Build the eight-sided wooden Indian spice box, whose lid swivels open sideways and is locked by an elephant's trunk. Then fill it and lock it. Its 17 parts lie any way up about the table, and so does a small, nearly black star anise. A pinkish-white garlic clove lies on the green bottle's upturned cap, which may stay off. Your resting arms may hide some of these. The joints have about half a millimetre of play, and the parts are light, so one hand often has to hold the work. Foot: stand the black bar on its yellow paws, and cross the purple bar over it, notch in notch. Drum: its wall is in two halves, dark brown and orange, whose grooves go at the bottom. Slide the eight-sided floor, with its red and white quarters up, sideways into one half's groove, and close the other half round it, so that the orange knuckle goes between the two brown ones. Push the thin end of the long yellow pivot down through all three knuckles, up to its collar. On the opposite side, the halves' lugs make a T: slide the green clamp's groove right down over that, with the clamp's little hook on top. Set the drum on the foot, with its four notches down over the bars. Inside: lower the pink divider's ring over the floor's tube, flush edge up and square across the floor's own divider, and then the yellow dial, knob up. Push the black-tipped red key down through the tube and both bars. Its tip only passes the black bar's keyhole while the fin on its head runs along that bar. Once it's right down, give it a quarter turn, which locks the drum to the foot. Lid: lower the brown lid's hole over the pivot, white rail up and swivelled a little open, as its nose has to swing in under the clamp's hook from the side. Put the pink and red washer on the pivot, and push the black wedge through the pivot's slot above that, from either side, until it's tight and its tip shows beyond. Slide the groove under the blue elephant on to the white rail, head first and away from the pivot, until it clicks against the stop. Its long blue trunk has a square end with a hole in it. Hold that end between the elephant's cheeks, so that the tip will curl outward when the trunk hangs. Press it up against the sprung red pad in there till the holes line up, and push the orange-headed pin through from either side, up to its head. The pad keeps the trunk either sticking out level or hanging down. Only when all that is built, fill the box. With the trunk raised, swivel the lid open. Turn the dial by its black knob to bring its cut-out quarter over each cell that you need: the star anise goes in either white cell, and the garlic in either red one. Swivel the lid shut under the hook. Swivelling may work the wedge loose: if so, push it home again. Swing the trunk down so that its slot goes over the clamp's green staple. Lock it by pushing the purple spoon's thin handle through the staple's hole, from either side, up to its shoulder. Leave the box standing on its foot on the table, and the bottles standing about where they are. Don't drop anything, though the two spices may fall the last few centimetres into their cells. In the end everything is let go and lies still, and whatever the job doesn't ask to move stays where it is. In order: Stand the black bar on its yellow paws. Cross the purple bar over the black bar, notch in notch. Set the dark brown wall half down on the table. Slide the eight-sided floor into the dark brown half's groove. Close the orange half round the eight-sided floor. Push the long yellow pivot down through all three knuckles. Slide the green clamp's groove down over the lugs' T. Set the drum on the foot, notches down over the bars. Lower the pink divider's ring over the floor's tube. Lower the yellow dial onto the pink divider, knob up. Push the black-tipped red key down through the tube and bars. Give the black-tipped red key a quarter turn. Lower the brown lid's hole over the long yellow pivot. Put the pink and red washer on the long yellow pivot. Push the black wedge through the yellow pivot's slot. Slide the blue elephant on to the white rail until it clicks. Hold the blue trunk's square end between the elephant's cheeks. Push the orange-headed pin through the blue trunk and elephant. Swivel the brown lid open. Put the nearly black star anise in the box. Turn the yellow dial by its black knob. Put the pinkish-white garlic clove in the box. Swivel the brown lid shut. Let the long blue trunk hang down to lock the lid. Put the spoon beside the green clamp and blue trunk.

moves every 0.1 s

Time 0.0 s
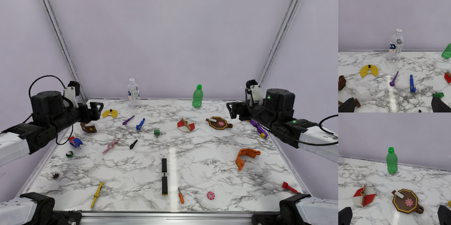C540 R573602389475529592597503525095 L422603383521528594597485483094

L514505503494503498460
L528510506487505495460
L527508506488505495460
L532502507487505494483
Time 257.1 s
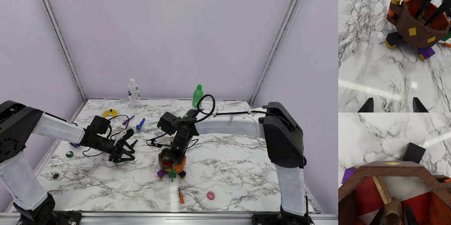C540 R505652353479597509537500593019 L463654359585553501521469407049

R498491502501499503490 L498500488499504494500
R498493499 L497501488498503495500
R498497498 L496502487497503496500
L497502489497502497500
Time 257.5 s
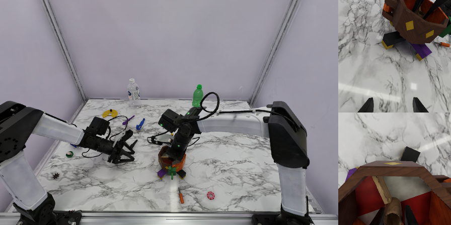C540 R504649353476597510537500593019 L462654357586551500518468407049

R500502499 L499500493498502498500
R500502499 L500499496
R500502499 L500500498
R500502499
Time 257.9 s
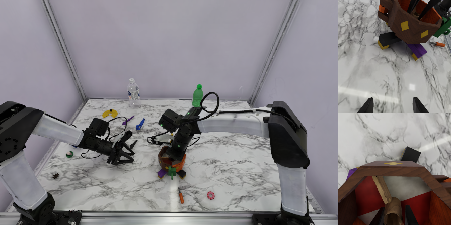C540 R504649353476597509536500593019 L462654356587549498516468407049

R500502499
hold
R500502499
hold
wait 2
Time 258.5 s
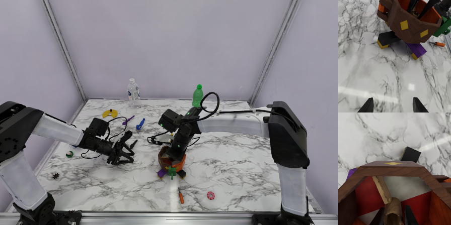C540 R504649353476597509536500593019 L462654356587549497516467407049

hold
R500502500
R499503500
R499504500
R499505500
R500506500
R500508500
R500507500
R499505501
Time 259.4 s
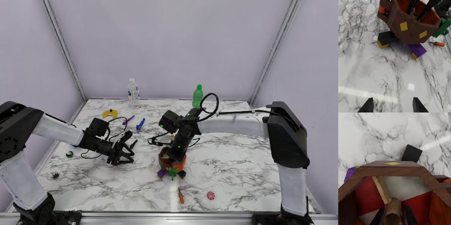C540 R505650353476597509536500593019 L462654356587549497516467407049

R498503502
R498503502
R498503501
R498503501
R499503501
R500503501
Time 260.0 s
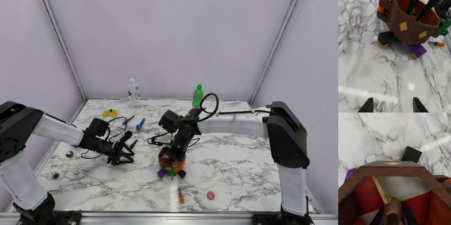C540 R504650353476597509536500593019 L462654356587549497516467407049

R500503501
hold
hold
hold
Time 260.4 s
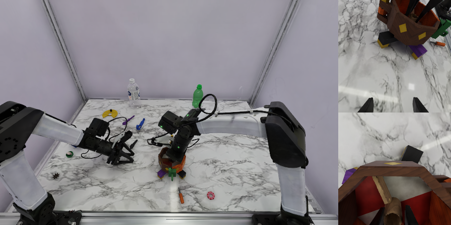C540 R504651353476597509536500593019 L462654356587550498516467407049

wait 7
R499500500
R499502500
R499503500
R499505500
R500506500
R501508499
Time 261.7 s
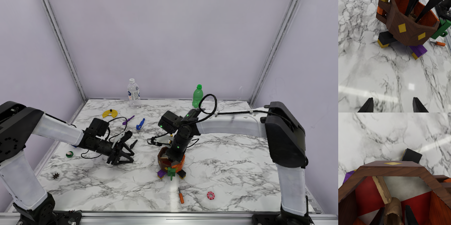C540 R503651353475596510536500593019 L462654356587550498516467407049

R502509499
R503510498
R504509498
R505509497
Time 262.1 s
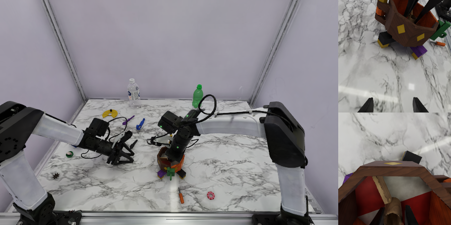C540 R503652354474596510536500593019 L462654356587550498516467407049

R504508497
R504508497
R505508497
R504507497
R503505498
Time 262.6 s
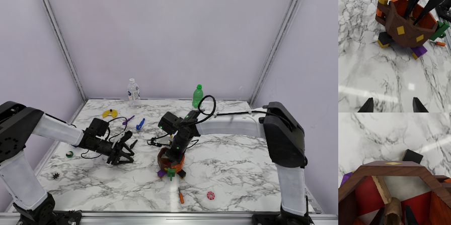C540 R503652354475596510536500593019 L462654356587550498516467407049

R503505498
R503505498
R503505498
R503505498
R503504498
R503505498
R503504498
R503505498
R503504498
R502503498
R501501499
R501499499500500499490
R501497499
R503496497
R505496496
R504496496
R504496495
R504497496
R504498496
R504500496
R504501496
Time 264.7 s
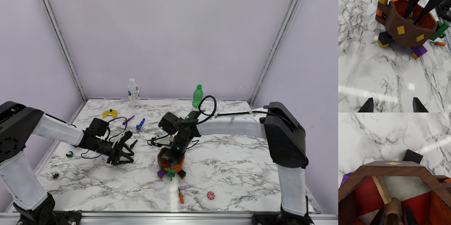C540 R503652353474596511536499593019 L462654356587550498516467407049

R504502496
R504503496
R504504496
R504505496
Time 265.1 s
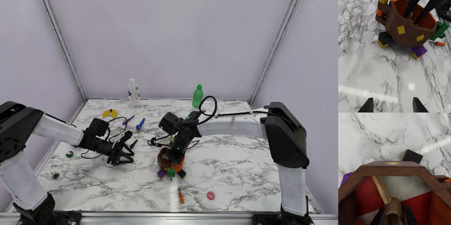C540 R503652353474596511536499593019 L462654356587550498516467407049

R504506496498500497490
R504505496498500497490
R504505496498500497490
R504505496498500497490
R504505496498500497490
R504505496498500497490
R504505496498500497490
R504505497
R503505497
R503504497
R503504498
R503504498
R503504498
R503504498
R503504498
R503504498
R503504498
R503504498
R502502499499500499490
R502500500
R501498500
R501496500500500500490
R503496499500500498490
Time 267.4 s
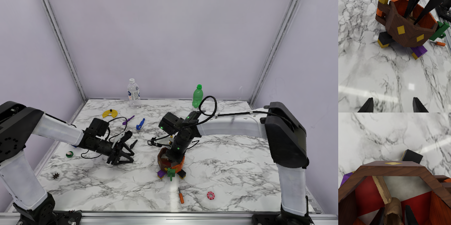C540 R503652353474596511537499593019 L462654356587550498516467407049

R505495497499500498490
R505495498
R504495498
R503496498
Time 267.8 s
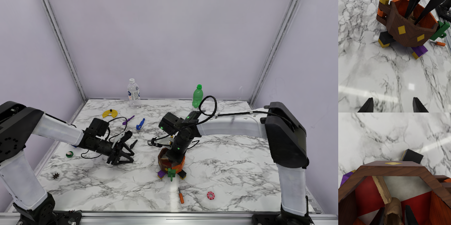C540 R504652353475596510537500593019 L462654356587550498516467407049

R503497499
R503498499
R503499499
R503501499
R503502499
R503503499
R503504499
R503504499
R503504499
R503504499
R503504499
R503504499
R503504499
R503504499
R503504499
R503504499
R503504499
R503504499
R503504499
R503504499
R502502500
R501500500
R501498500
R501496500500500500490
R503495499
R504494497
R504494497
R504494497
R504496498
R504497497
R504498498
R504499498
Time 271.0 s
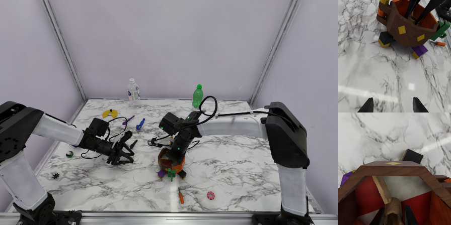C540 R504652353474596511537500593019 L462654356587550498516467407049

R504501498
R504502498
R504503498
R504504498
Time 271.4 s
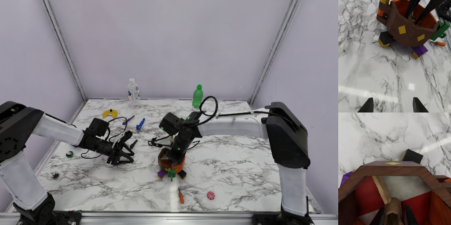C540 R504652353474596511537499593019 L462654356587550498516467407049

R504504498
R504504498
R504504498
R504504498
R504504498
R504504498
R504504498
R504504498
R504504498
R504504498
R504504498
R504504498
R504504498
R503502499
R502500500
R501498500500500500490
R500496501
R501495500
R503494499499500498490
R503494499
R503494500
R502494500
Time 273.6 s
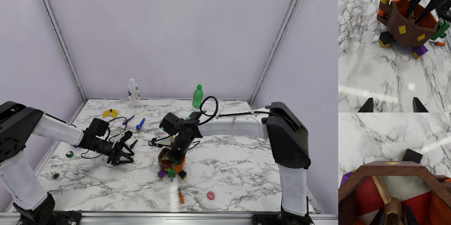C540 R504652353474596511537499593019 L462654356587550498516467407049

R502494500
R501494500
R501494500
R500494501
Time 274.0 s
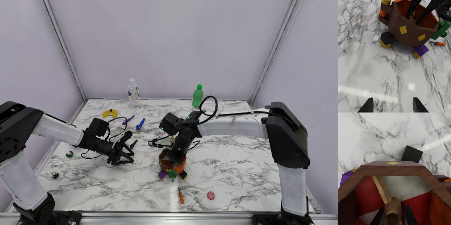C540 R505653352476597509537500593019 L462654356587550498516467407049

R498494502
R497493503
R494491505503500504490
R493491505503500504490
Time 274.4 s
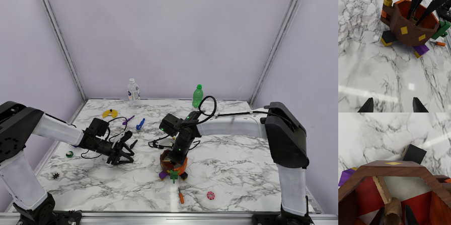C540 R506653351478597508537501593019 L462654356587550498516467407049

R493492505503500504490
R494492505503500504490
R494492505503500504490
R495492504502500503490
R495493504502500503490
R495493504502500503490
R495493504502500503490
R496493504502500503490
R496493503502500503490
R496494503
R497495502
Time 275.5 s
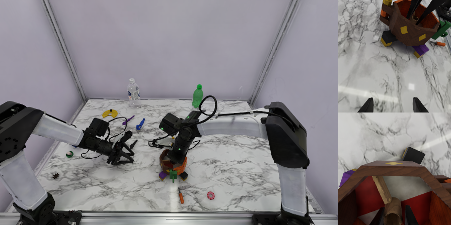C540 R505653352477597508537501593019 L462654356587550498516467407049

R498495502
R498497501
hold
hold
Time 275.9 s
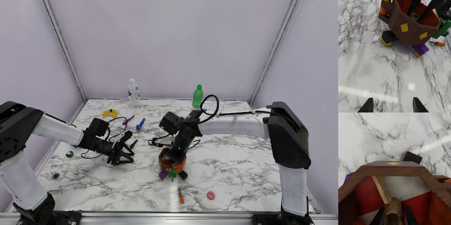C540 R505651352475596510537500593019 L462654356587550498516467407049

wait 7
R500499500
R500497501501500500490
R500497500
R503499499
R503499498
R504499498
R504499497
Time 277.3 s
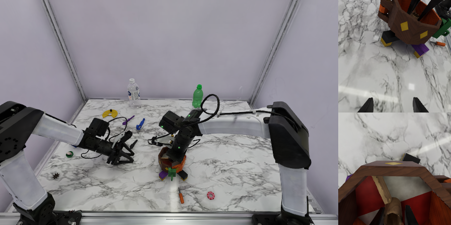C540 R504650353475596511537500593019 L462654356587550498516467407049

R505499497
R505500496
R505501496
R505503496
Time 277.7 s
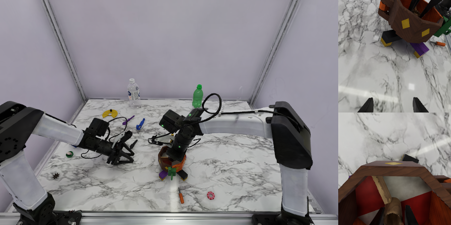C540 R504649353474596511537499593019 L462654356587550498516467407049

R505504496
R505504496
R505504496
R505504496
R505504496
R505505496
R505505497
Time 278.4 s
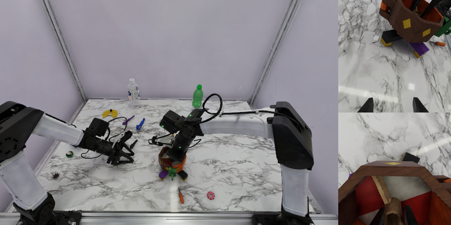C540 R505649352474596511537499593019 L462654356587550498516467407049

R503503499
R502502500
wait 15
R501502500499501500490
R501502500
R501503499
R500503499
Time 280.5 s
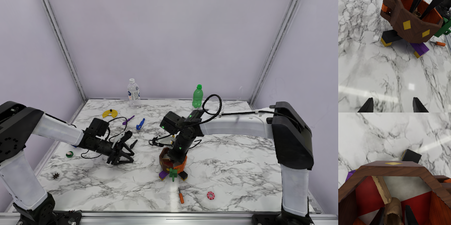C540 R505650352475596511537499593019 L462654356587550498516467407049

R500503499
hold
hold
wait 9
R500502500
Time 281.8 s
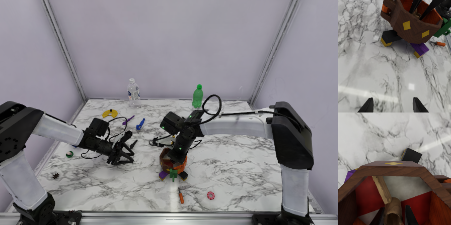C540 R506650351475596510537499593019 L462654356587550498516467407049

R500504499
R500505499
R500505499
R500504500
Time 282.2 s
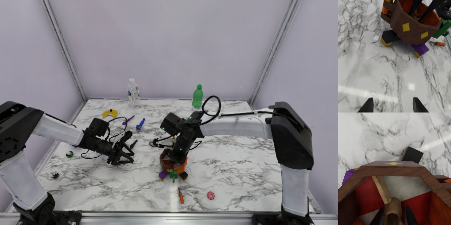C540 R506652351476596510537499593019 L462654356587550498516467407049

R500505500
R500505500
R500504500
R499503500
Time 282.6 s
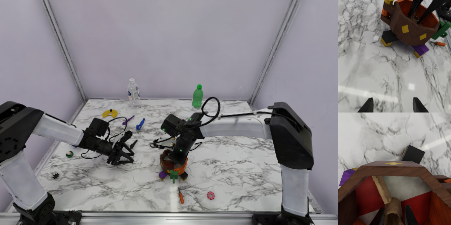C540 R506653351475596510537500593019 L462654356587550498516467407049

R499502500
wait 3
R499501501
R498502501
R498502501
R498501501
R498501501
R498501501
R498501501
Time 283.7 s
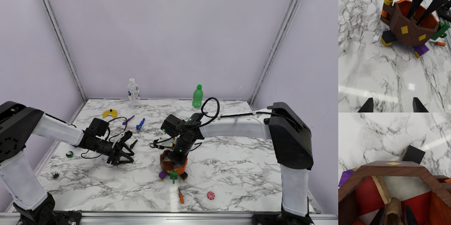C540 R506653351476596510538500593019 L462654356587550498516467407049

R498500501
R498499501
R498498501
R498498501
R498498501
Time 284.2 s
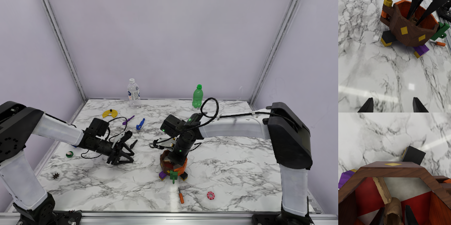C540 R506654351476596510538500593019 L462654356587550498516467407049

hold
hold
hold
R500499500500500500520
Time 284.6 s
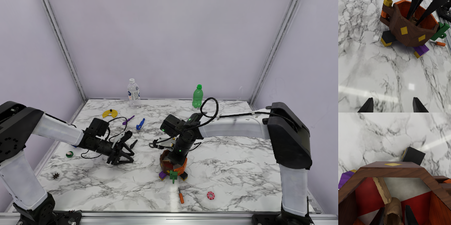C540 R506654351476596510538500593021 L462654356587550498516467407049

R500499500500500500520
R500499500500500500517
R502501499
R503502498
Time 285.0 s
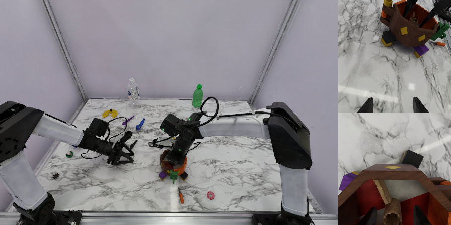C540 R505653352475596511538499593038 L462654356587550498516467407049

R502502498
R502502498
R503502498
R503501498
R503501498
R503501498
R503501498
R502501499
R502501499
R502501499
R502500499
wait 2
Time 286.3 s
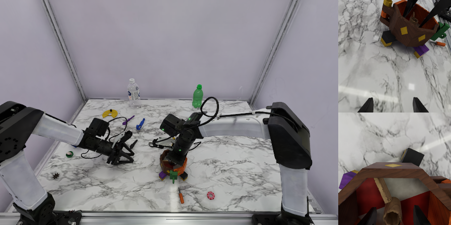C540 R505653352475596510538500593038 L462654356587550498516467407049

hold
hold
R503495500 L500503504499497507467
R505490499 L500507508499493514467
R506482499 L498509513499490521479
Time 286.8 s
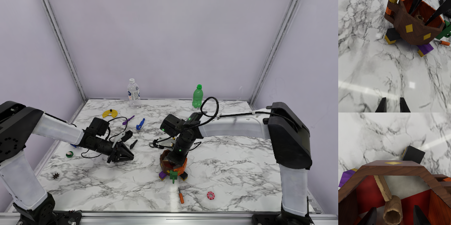C540 R506653351477597510538500593038 L461656358584555500521467408017

R506473498 L497509515499488524500
R504458500 L494507514500487526500
R501446502 L490506513500486527500
R497451504502500503500 L490504509500488521500
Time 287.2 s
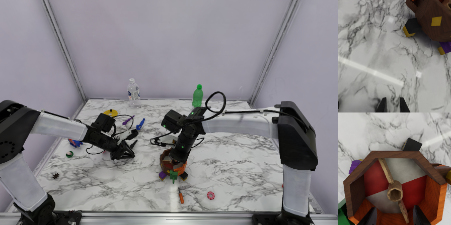C540 R508645350478597509538500593038 L461658362570571507537473411017

R507453508503503504500 L489502508501489519500
R519458510503506503500 L488501507501489518500
R527458513503509504500 L488499508502490518500
R533460518504512506500 L489497509504490518500
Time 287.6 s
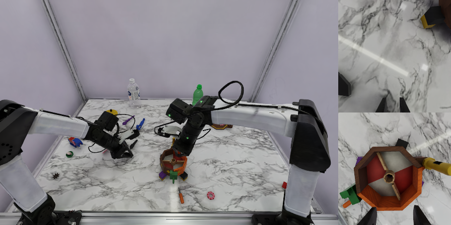C540 R512635352476596511542500591038 L458659363556582512548479415017

R537465518505514507500 L487497509505490519500
R542473518505515506500 L486498509505490519500
R530485512503511503500 L489497507505492514500
R529489513504512503500 L489496508506492514500
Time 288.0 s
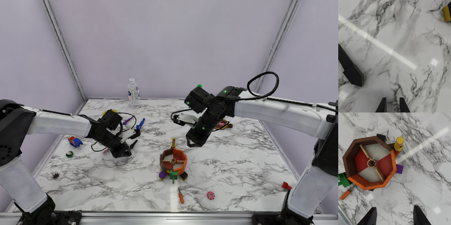C540 R523626356472594518553500585038 L455660365543589518557489418017

R532490513505513504500 L487496508506491515500
R541490514505515504500 L487494510507490517500
R545486517508517506500 L486492512509490518500
R543485517510518508500 L484493512510489518500
